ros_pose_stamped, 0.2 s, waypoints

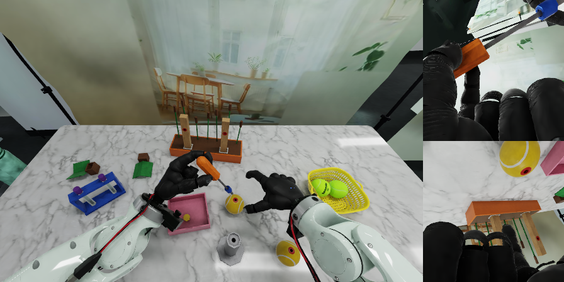R 403 -135 115, 9 72 -68, -99 12 -1, 83, tips -32 -90 203, -22 -197 195, -10 -130 105, 7 -131 92, 23 -123 99. L 387 -8 280, -15 -89 44, 98 -18 -5, 18, tips -18 129 205, -27 162 189, -21 130 100, -12 126 85, 11 123 92. Camera 170 -11 611, 68 0 -74, 0 -100 0
right_pose: {position: {x: 0.4027, y: -0.1350, z: 0.1151}, orientation: {x: -0.609, y: 0.687, z: 0.261, w: 0.300}}
right_gripper: {position: 0.0833}
right_thumb: {thumb_x: -0.0323, thumb_y: -0.0903, thumb_z: 0.2033}
right_index: {index_x: -0.0222, index_y: -0.1972, index_z: 0.1947}
right_middle: {middle_x: -0.0095, middle_y: -0.1302, middle_z: 0.1054}
right_ring: {ring_x: 0.0068, ring_y: -0.1309, ring_z: 0.0922}
right_little: {little_x: 0.0233, little_y: -0.1231, little_z: 0.0990}
left_pose: {position: {x: 0.3867, y: -0.0076, z: 0.2796}, orientation: {x: 0.395, y: 0.355, z: -0.660, w: 0.531}}
left_gripper: {position: 0.0183}
left_thumb: {thumb_x: -0.0178, thumb_y: 0.1287, thumb_z: 0.2048}
left_index: {index_x: -0.0274, index_y: 0.1621, index_z: 0.1889}
left_middle: {middle_x: -0.0207, middle_y: 0.1296, middle_z: 0.1000}
left_ring: {ring_x: -0.0117, ring_y: 0.1257, ring_z: 0.0855}
left_little: {little_x: 0.0108, little_y: 0.1227, little_z: 0.0920}

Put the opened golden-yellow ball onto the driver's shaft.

right_pose: {position: {x: 0.4048, y: -0.1299, z: 0.0986}, orientation: {x: -0.604, y: 0.693, z: 0.255, w: 0.300}}
right_gripper: {position: 0.0856}
right_thumb: {thumb_x: -0.0325, thumb_y: -0.0902, thumb_z: 0.2032}
right_index: {index_x: -0.0217, index_y: -0.1965, index_z: 0.1948}
left_gripper: {position: 0.0000}
left_thumb: {thumb_x: -0.0181, thumb_y: 0.1289, thumb_z: 0.2047}
left_index: {index_x: -0.0278, index_y: 0.1628, index_z: 0.1892}
left_little: {little_x: 0.0108, little_y: 0.1227, little_z: 0.0919}
